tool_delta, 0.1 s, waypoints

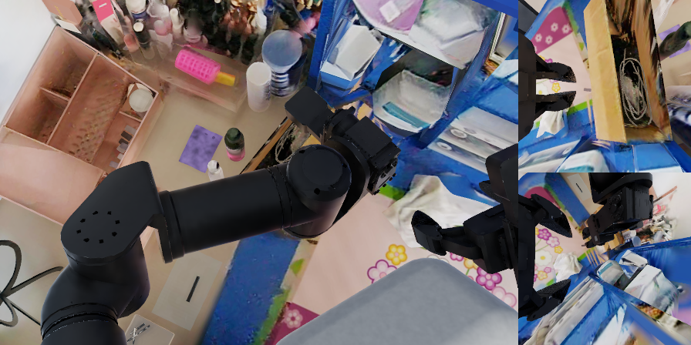R 257 903 172, -24 84 49, 91 2 41, 92. L 151 1061 202, 8 99 -7, 74 -2 67, 18. Camera 1138, 0 97 22, 100 0 0

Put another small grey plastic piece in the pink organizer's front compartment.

L505503515500503503501
